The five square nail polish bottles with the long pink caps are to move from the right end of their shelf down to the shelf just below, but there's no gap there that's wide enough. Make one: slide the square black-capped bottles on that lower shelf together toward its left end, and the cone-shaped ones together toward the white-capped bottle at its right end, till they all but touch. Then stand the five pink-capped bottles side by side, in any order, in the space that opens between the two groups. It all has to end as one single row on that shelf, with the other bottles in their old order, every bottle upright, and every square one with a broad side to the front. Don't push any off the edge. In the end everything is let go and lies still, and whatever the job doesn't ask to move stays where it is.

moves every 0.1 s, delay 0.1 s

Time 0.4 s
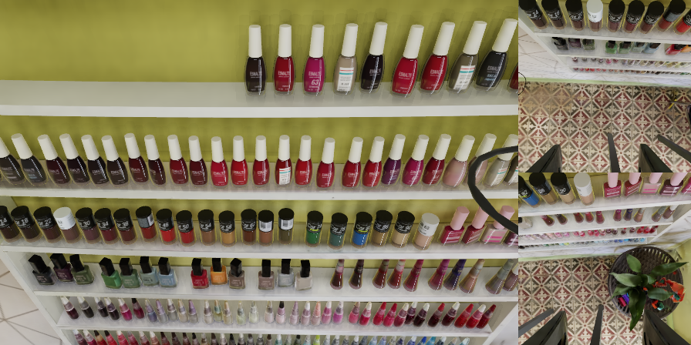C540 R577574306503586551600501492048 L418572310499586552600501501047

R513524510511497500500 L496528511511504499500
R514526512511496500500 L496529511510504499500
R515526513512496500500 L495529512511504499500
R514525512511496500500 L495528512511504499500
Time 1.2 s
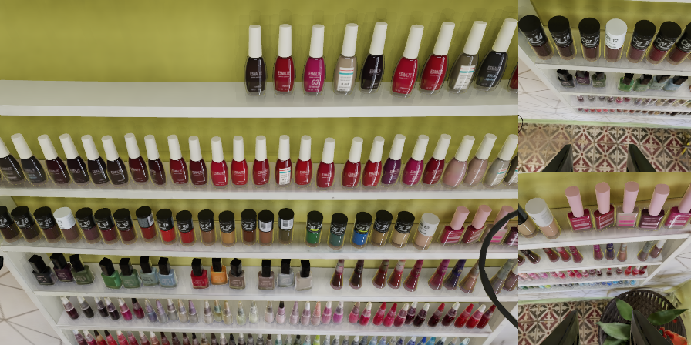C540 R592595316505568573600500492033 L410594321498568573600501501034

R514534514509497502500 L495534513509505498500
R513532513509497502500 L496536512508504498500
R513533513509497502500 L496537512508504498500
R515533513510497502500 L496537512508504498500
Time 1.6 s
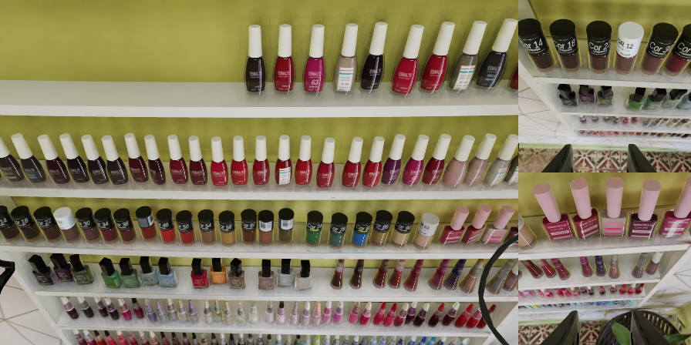C540 R597605321505560580600500493033 L407603326499559580600501500034

R514533512509497502500 L495537511507504497500
R513535511508497503500 L496538511507504496500
R513534513509497503500 L495537512508503496500
R513533512509498504500 L497537510508503496500
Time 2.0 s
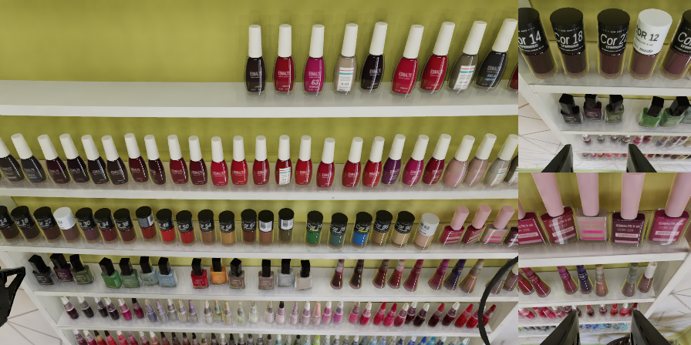C540 R604615326506549587600499494033 L403614332499549587600503499034

R513535511508498505500 L496538510507503496500
R514535511509498505500 L495539511507503496500
R514533511509498505500 L495538510507503496500
R516532513509498505500 L495538511507503496500
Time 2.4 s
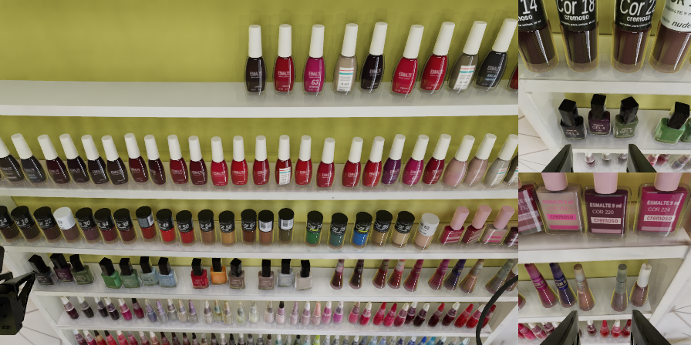C540 R611628331505537593600499495033 L399627338500536593600503499034

R518527516510498503500 L494534513508503496500
R520522517510499502500 L493529515509503497500
R514514513508499503500 L495518512507503498500
R506510513507499503500 L500513512505503498500
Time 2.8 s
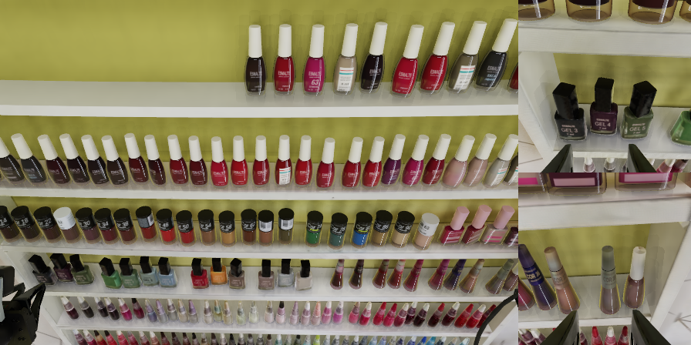C540 R616639335504529595600500496033 L397638341501529596600501498034

R501506514507499501500 L504508514504503499500
R498507514506499501500 L506509515504502499500
R497507512505499502500 L507508513503502500500
R496505513505499501500 L506507512
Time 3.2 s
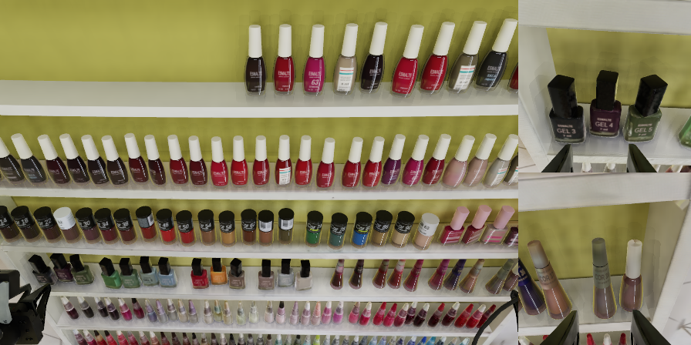C540 R617643337504523597600501495033 L397644344503525597600499498034

R497504512505499501500 L503505511
R497503512504500501500 L502504510503500501500
R498503511504500501500 L503504510503500501500
R498502512504500500500 L503506509
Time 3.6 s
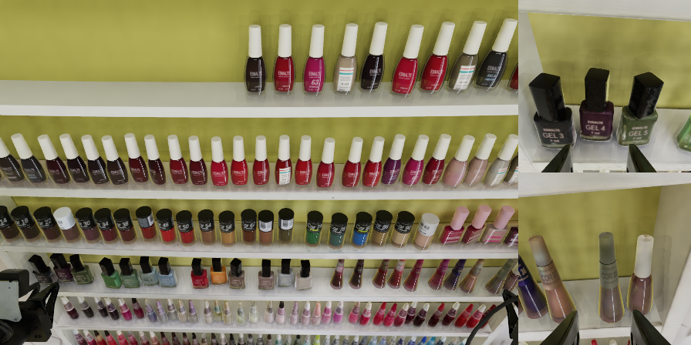C540 R616646339503520598600502497033 L398646347504524597600499496034

R499502510503500500500 L503503508
R500500508 L501501507
R501498507 L500499506
R501497507 L500499505
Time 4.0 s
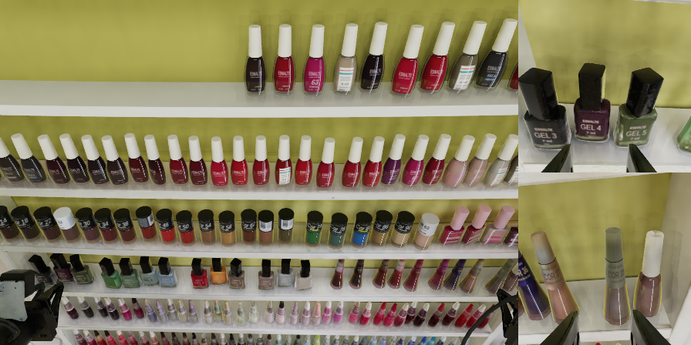C540 R615647340502518598600503497033 L399648348504524597600498496034

R501497506 L501499504
R501497506 L501499504
R501498505 L501499503
R501499503 L500499502
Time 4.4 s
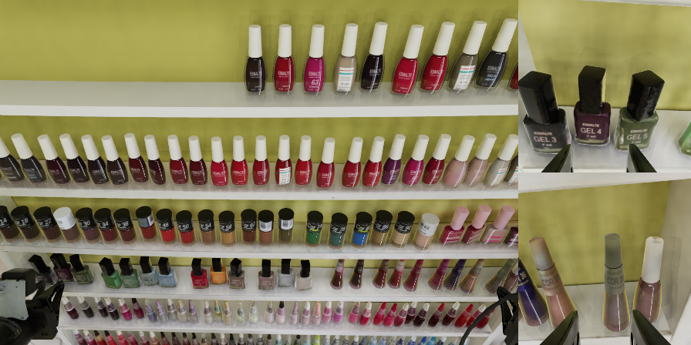C540 R615647341502517598600502497033 L399648348504523597600499496034

hold
hold
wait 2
R501495508502500501500 L496501511500508500495
R502491517503501501500 L492501522499516500495
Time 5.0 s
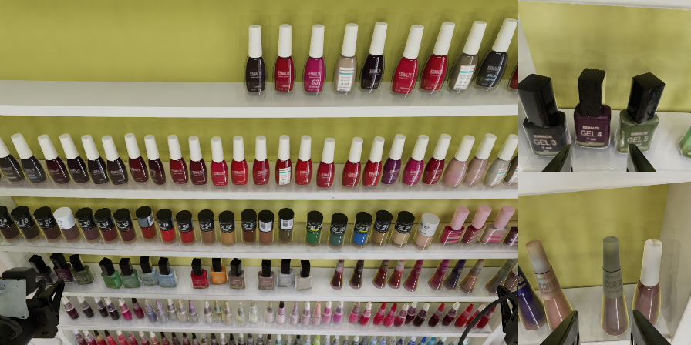C540 R616646342503516599600503497033 L399648349504523597600499496033

R502492519 L497498525500513501500
R501496516 L502493520502507503500
R502502512498501502500 L507497514500503502500
R502503512497501502500 L507501514
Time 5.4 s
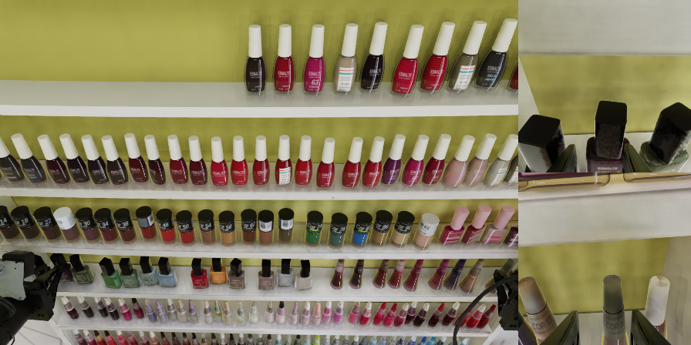C540 R616643348503513599600502497033 L396647358512522597599500488030

R501501513498501501495 L504500514
R501499513499501500495 L501499514
R501499509499500500492 L500500508
R501500505499500500494 L500501504499501501500
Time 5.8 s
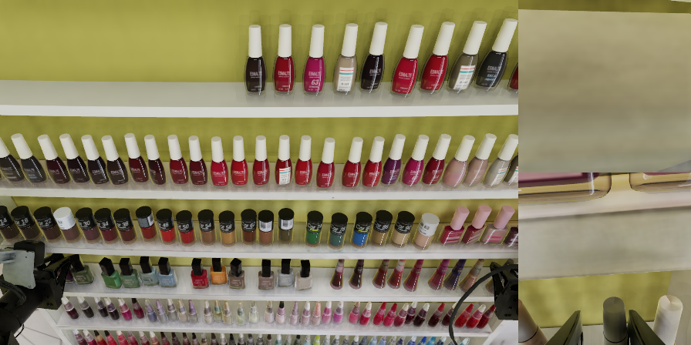C540 R616643353503514599600503497028 L399646362514522597599500486030

R501501502499500500483 L499502501499501500480
R500501501499500500485 L499501501499501500480
R502500500499500500493 L499500500500501500491
R504499498500500500495 L498497499501502500494
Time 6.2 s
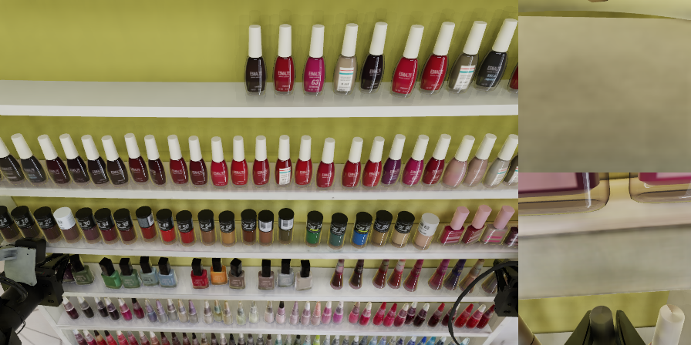C540 R616643353503514599600502497014 L399645363514522597599500486016

R504501501499500500495 L497502490500503499494
R505503503498500500495 L496507481499504499494
R514502500497500500504 L490505486498503499490
R521502496497500499500 L484504492498502500490
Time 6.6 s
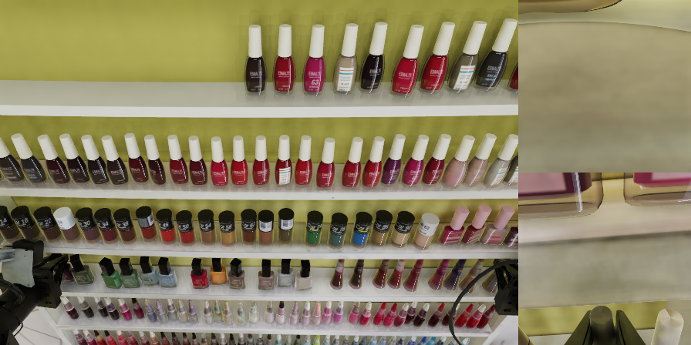C540 R617643354503514599600503497014 L398645362515521597599500485016

R509504494498499499514 L495504496498502500514
R499506491498500500511 L504506495498501499514
R499488479501500497506 L503490489501501501511
R504469465504499494500 L496475482504501504500
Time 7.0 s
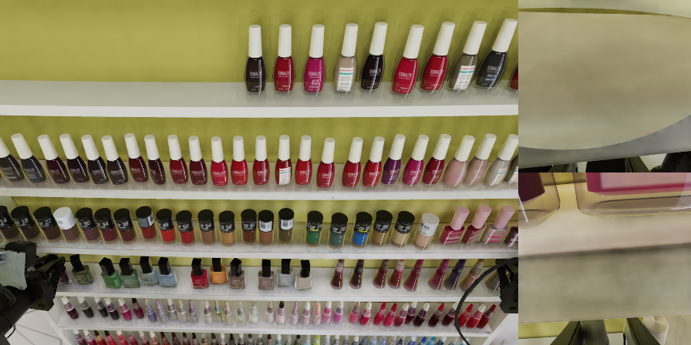C540 R619643354503515599600503497025 L396645361516522596599500484029

R497466466504500494500 L492473478504500504500
R492461474506501493500 L487467480506500505500
R480487485503500497504 L494473482504496503500
R475512491499499501500 L503481484503494501500
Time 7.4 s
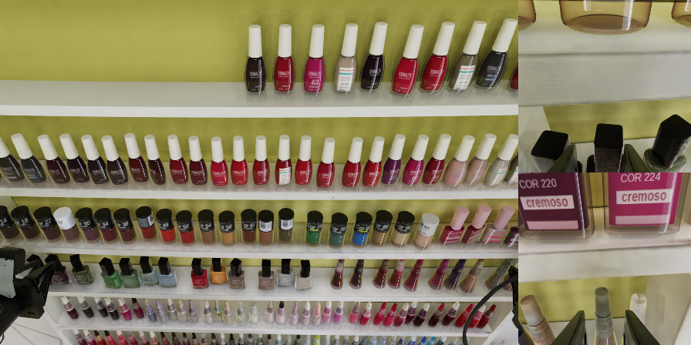C540 R617636345505511599600499495026 L394642355513520597599502486029

R472526495497498504500 L507484486502491500500
R476530497495500505500 L514496492500491499509
R482524498495501505500 L518504496498493498509
R488511501497501502500 L517510498497494498505
